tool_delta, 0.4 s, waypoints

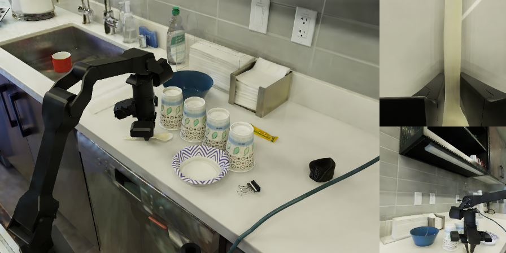R -126 647 883, 0 100 0, 0 0 100, 11. Camera 659, 0 57 82, 100 0 0

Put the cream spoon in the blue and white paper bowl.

R501485473499500503497
